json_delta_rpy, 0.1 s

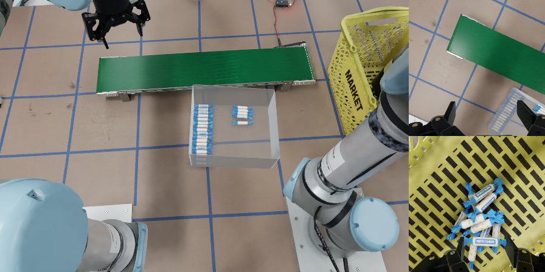R 414 -569 37, 0 1 -100, -74 68 1, 61. L 477 199 342, -1 5 -100, 43 -90 -5, 89. Camera -38 20 897, 39 -2 -92, -6 -100 -1

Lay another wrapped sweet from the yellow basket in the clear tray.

{"right": {"position": {"x": 0.1, "y": -0.2, "z": -0.5}, "grip": 0.24}}
